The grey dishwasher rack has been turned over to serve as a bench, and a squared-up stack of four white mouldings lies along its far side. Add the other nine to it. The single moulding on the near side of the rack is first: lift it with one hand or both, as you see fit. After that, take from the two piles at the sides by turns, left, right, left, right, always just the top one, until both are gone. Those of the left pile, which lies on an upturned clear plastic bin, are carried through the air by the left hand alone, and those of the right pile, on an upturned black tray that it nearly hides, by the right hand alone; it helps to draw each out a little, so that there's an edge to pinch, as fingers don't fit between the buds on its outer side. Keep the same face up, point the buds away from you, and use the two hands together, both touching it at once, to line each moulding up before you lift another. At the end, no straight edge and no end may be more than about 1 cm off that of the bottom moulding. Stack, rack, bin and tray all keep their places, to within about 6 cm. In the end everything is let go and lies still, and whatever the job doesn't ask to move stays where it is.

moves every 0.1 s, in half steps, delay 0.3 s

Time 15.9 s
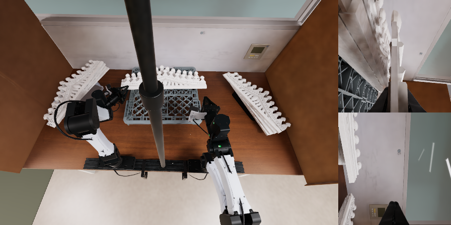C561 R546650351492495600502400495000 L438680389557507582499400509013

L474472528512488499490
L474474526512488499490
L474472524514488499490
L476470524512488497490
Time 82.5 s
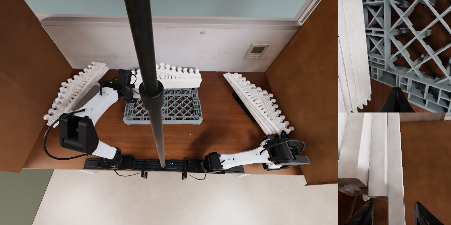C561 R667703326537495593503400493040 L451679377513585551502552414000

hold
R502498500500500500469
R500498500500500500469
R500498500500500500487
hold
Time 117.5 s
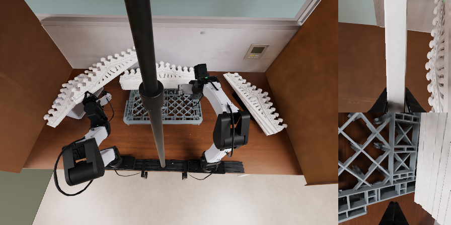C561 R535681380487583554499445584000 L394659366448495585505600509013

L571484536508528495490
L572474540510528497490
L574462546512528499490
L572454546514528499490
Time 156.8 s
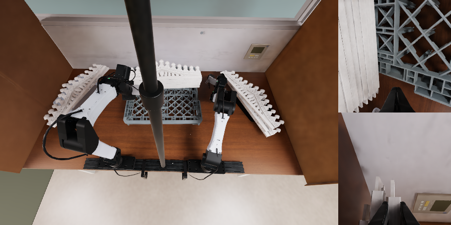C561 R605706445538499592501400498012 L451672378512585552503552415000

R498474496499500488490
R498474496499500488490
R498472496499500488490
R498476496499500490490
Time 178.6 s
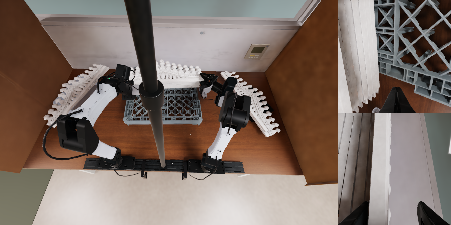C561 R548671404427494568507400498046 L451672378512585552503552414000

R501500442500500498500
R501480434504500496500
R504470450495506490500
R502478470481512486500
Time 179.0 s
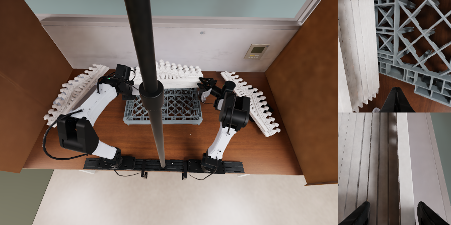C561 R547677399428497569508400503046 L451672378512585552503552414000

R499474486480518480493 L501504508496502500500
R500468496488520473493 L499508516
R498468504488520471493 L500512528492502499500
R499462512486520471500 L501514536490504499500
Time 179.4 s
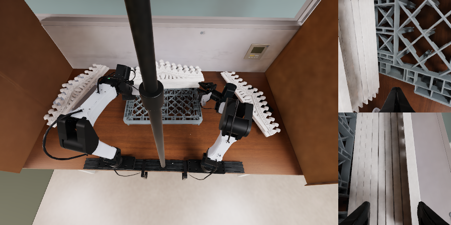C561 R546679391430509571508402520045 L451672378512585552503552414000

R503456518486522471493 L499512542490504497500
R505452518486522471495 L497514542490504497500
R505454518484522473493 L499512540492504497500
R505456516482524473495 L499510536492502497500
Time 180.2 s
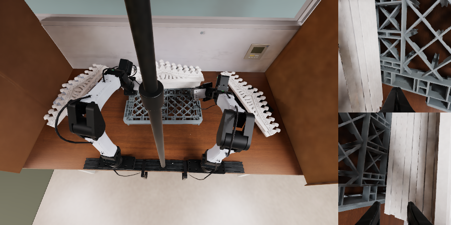C561 R543683387451554569494419559025 L451677387513589543500543410000

R505472516472528482492 L497498506
R503482518470528482495 L497500506
R505486516470530482495 L498500506
R503486514471530484500
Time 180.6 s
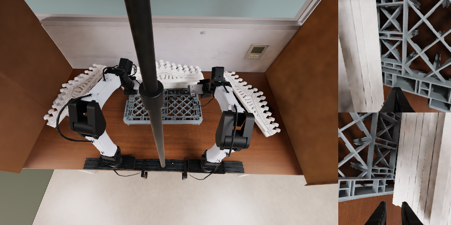C561 R543680385466571562491432573015 L451677388514590542500543410000

R503484518479526488500
R504486522485522491500
R504494526494516495500
R502498530500510498500
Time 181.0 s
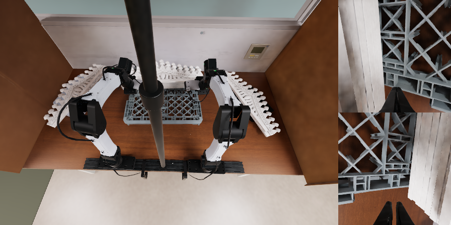C561 R542680384480585548493450586006 L451677389515590542500542409000

R498500528502506502500
R496496524504504504500
R494494527506504503494
R494492529506502503494
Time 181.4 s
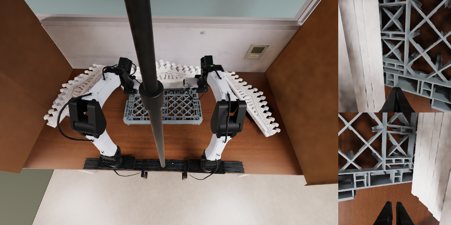C561 R543682386487589543497456590006 L451677389515590542500542409000

R494498529
R494496529
R494490525504502504500
R494484521506502503500
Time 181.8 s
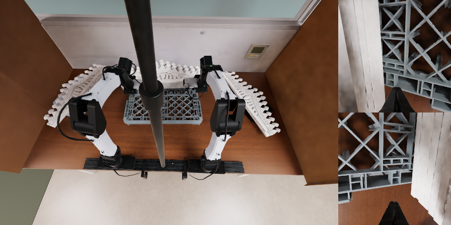C561 R544683388488589543498456590000 L451677389515590542500542409000

R493482519506502503500
R493484517506502503500
R493484517506502503500
R495486512
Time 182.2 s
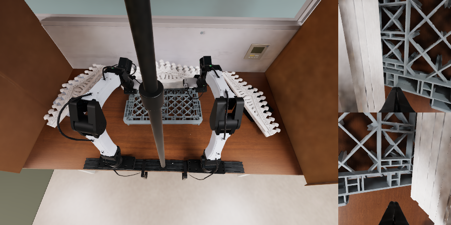C561 R544685389488590543498457590000 L451677389515590542500542409000

R495492508
R496498504
hold
hold
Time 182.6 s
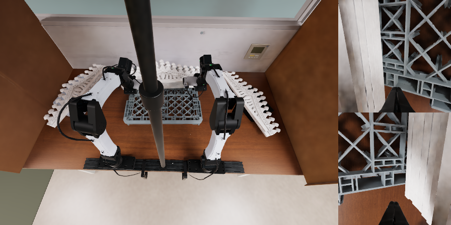C561 R543683391488588545499454589000 L451677389515590542500542409000

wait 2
R497492510504498502500 L499494508504500502500
R495486518510498503500 L497490516508498503500
R494478529514498503500 L496484526514498503500
R492476531516498503500 L493478535518496505500
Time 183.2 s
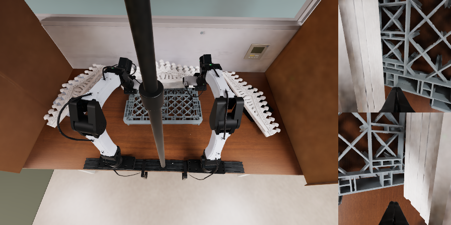C561 R543683392488588546499454589000 L451677389515590542500542409000

R493472535518498505500 L491476537518496505500
R495476533516498505500 L491478535519494507500
R494480523512498503500 L490482527514496505500
R494480523512498503500 L490484527515494507500
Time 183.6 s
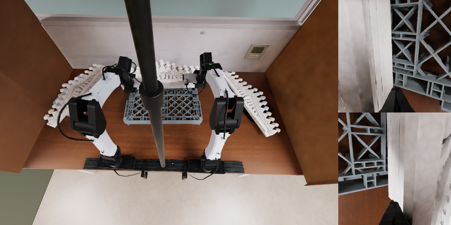C561 R542680397487584553500446584000 L451675392515587547501547412000

R494476525514498503500 L491478533517494507500
R495480518510498503500 L491478533517494507500
R497488508 L492480529514496505500
R498494504 L492480527514496505500
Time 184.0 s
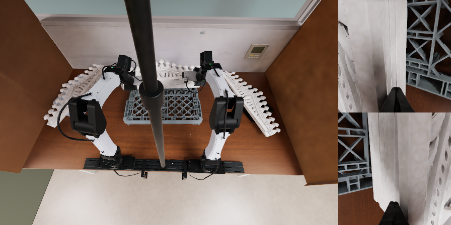C561 R542677402485579559500440580000 L451673396513584553502553415000

L494482523512496505500
L493484517510496503500
L495486512508498503500
L495486510508498503500
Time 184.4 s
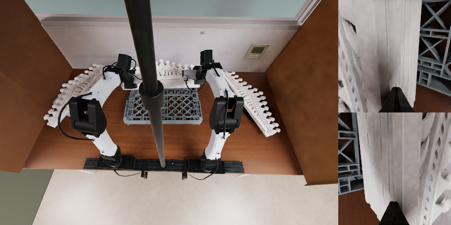C561 R541675404484577562500437578000 L450671399512581557502558418000

L497488510508498503500
L497486510508498503500
L497492506
L498494502
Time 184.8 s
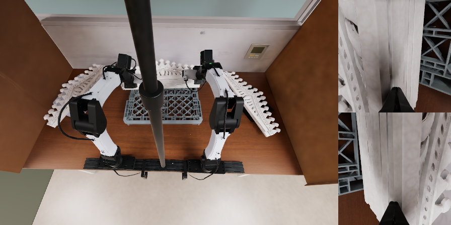C561 R541675404484577562500437578000 L450671399511580558502559419000

L498494500
L500496500
L500496498
L502496498
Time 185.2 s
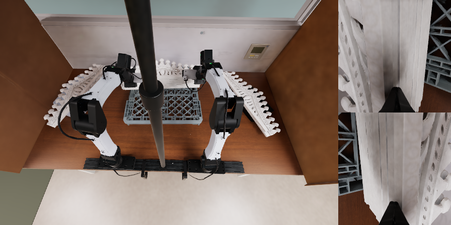C561 R541675404484577562500437578000 L450670400510579560502560420000

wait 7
R501500486 L499498484
R502500474 L500498470
R500502452 L488502447498496498514
R498500430496500498500 L477514434494492495508
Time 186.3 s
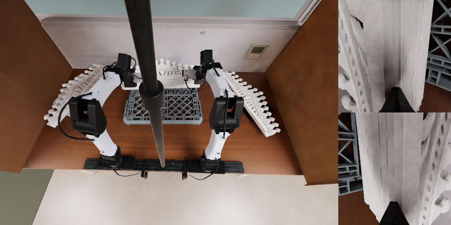C561 R541675404484577562500437578000 L449669401509579561502561421000

R494486426 L455520437489486491511
R488482431498502498500 L437526445487478489506
R483490435494502497500 L426530450487474487505
R482500433490502495500 L429534448485474485510
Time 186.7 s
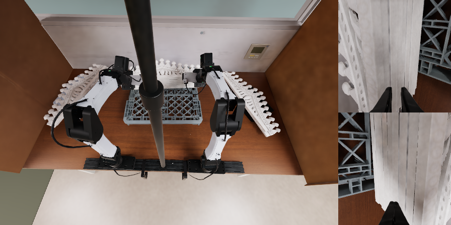C561 R541677399484578561500439579000 L447667394508577563503563422010

R486502433488504495500 L431534445485476483509
R491502435490506495500 L435532447484478481505
R493498440492506495500 L439532447484478479510
R495500444494506497500 L441532447486478479510
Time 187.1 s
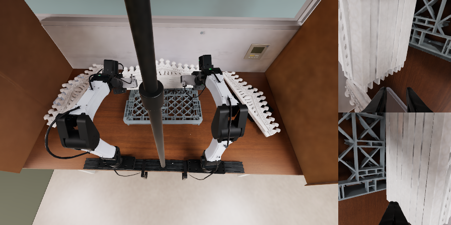C561 R538675391483579558498441580000 L433667387501578562516561423022

R496500448494506497500 L444532448486478479505
R501502458494506497500 L442532449486478479509
R503502468496506496500 L442532449486478479509
R506504473498504496500 L446532448488480477505
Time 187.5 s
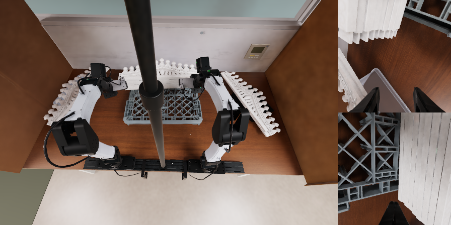C561 R535675384484582555498444583000 L419668380496580559530558424033

R506504475498504496500 L446530450488480477510
R504502476 L446530450488480477509
R504500476 L448530452488482479505
R505498482 L448528456490484479510
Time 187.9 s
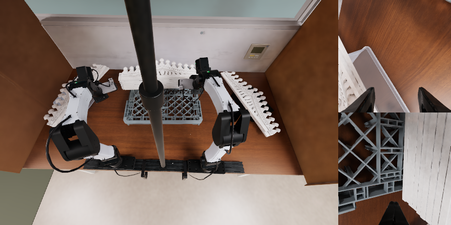C561 R535675383484582555499445583000 L406670373492583556545553428044

R503502490 L446526456490484479510
R502504494 L447526460490484479505
R502506496 L443524467492484479509
L439522471494484478509
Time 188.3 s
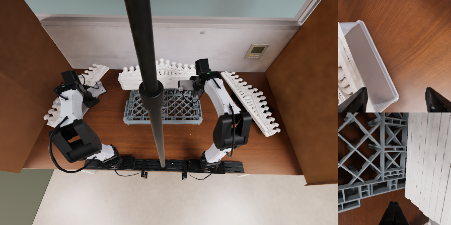C561 R535674380486582555499444583000 L391672364488586550560546435060

L441520471494484480505
L441518471494484480510
L439518471494482478509
L437518471496482478505
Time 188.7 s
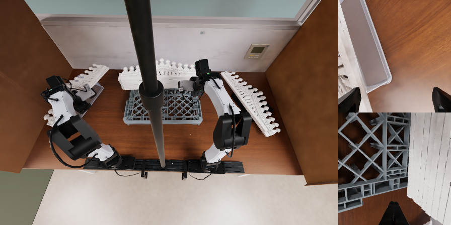C561 R535675380486583554499445584000 L380674358487588546570541441068

L437520471496482480510
L437520469496482480509
L437520471496482480500
L435522471496482478508
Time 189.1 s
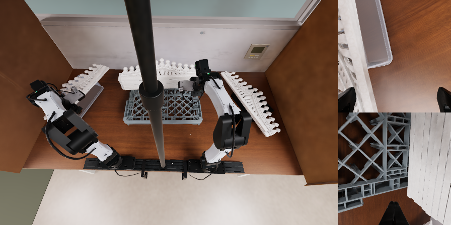C561 R535675380486583554499445584000 L366675350486590540580535451082

L435524471498482478508
L435524471498480480500
L437530471498484480500
L441534471501486482500
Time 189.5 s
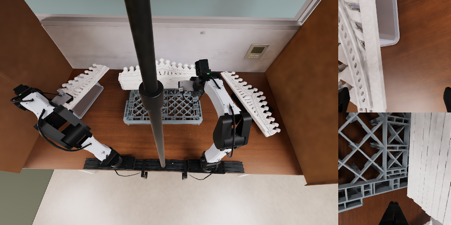C561 R535675380486583554499445584000 L355675345485592536587529460091

L446538472501488482500
L464534483501492484500
L473534490503496486500
L481534493503498486500
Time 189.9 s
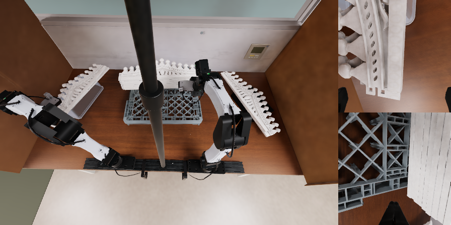C561 R535675380486583554499445584000 L342678338485594532592525470093

L481536492503498486500
L483536493503498486500
L488534497503498486500
L492532499503500488500
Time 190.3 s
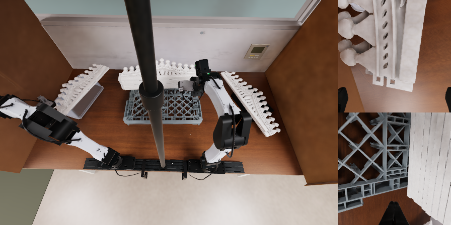C561 R535675380486583554499445584000 L336680335485594530594523474093

L498534502503500488500
L500536504505502488500
L502540504505502488500
L504540504505502488500
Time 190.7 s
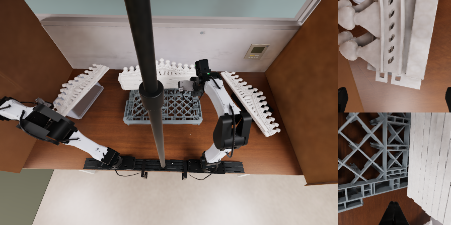C561 R535675380486583554499445584000 L334682333486595530594522475093

L508540503503502486500
L512540505503502486500
L514540503503500484500
L514540503503500484500
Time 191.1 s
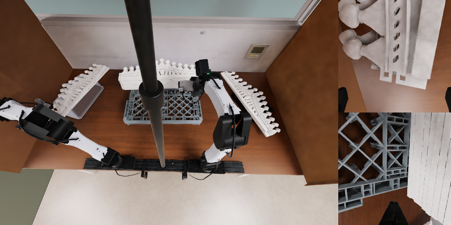C561 R535675380486583554499445584000 L332683333485594530594523475093

L516540503503500484500
L514534503503500486500
L510520501503500490500
L504506502
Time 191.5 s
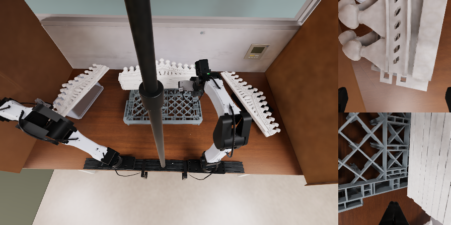C561 R535675380486583554499445584000 L332684333486594530594522475093

hold
hold
hold
hold
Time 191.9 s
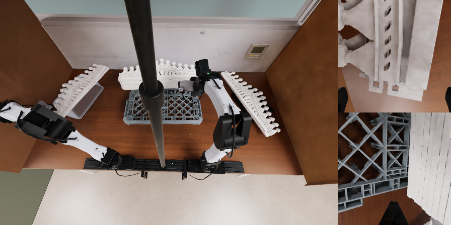C561 R535675380486583554499445584000 L333687334491594532595518475093

hold
L500506498
L500512498
L504518498
L500518498
L498516498
L496516498
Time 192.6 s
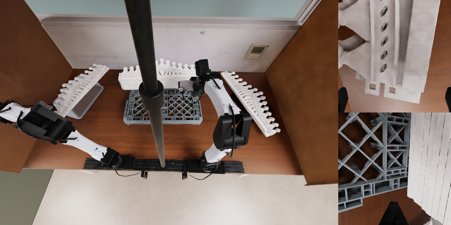C561 R535675380486583554499445584000 L334689334492595532595516475093

L496516498
L496510500
L496506500
L496502500
